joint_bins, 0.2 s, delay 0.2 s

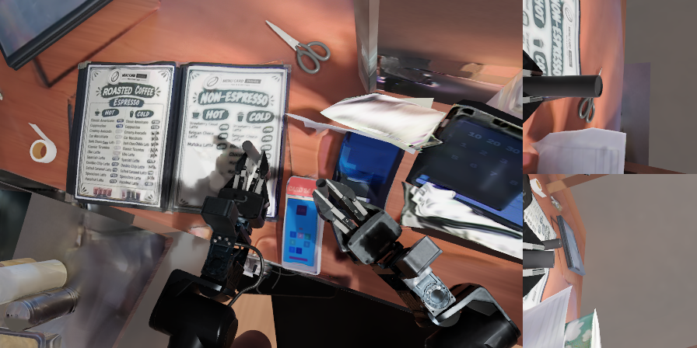R joints 28 -17 30 -109 -17 -16 7, 329 0 166, 81 59 5, 57 -76 -30, 17. L joints 22 21 -19 -115 13 17 8, 412 123 85, 89 -29 -35, -31 -95 0, 18. Camera 291 -59 871, 11 22 -97, -12 -97 -23

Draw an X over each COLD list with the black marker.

128 128 128 128 128 128 128 1 116 123 125 150 126 118 125 0
